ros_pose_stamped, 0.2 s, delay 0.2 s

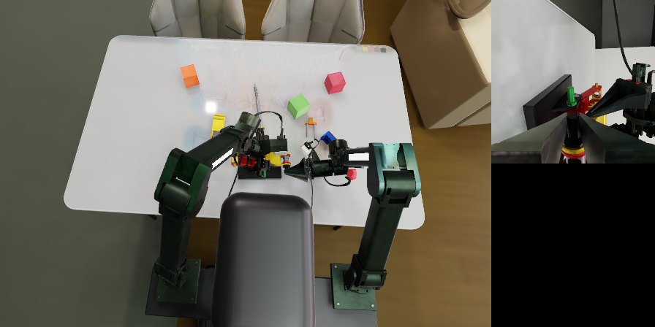R 333 -79 72, -4 96 -27, 5 28 96, 13. L 378 -20 86, 2 -60 -80, 100 4 0, 45. Camera 46 49 949, 34 2 -94, 3 -100 -1
right_pose: {position: {x: 0.3331, y: -0.0792, z: 0.0724}, orientation: {x: -0.008, y: -0.798, z: -0.601, w: 0.033}}
right_gripper: {position: 0.0133}
left_pose: {position: {x: 0.3777, y: -0.0204, z: 0.0855}, orientation: {x: 0.659, y: 0.683, z: -0.219, w: 0.229}}
left_gripper: {position: 0.0447}

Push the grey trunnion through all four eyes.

right_pose: {position: {x: 0.3452, y: -0.0803, z: 0.0731}, orientation: {x: 0.011, y: -0.807, z: -0.590, w: 0.011}}
right_gripper: {position: 0.0000}
left_gripper: {position: 0.0000}
